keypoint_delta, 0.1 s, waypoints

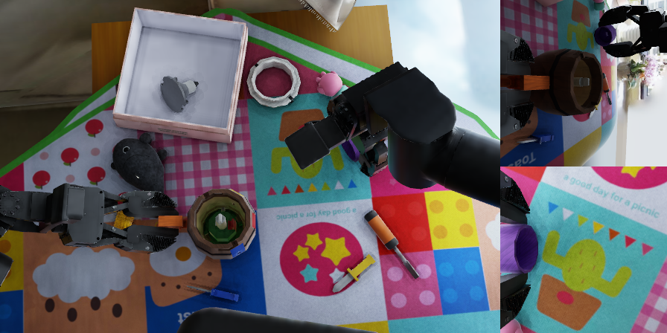R 167 1091 296, 0 100 0, -50 0 87, 56. L -123 1049 159, 88 47 0, 1 -1 -100, 16. Camera 1115, 0 97 23, 100 0 0

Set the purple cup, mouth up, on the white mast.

R495474498482500535523500464 L500499500500502516500502484
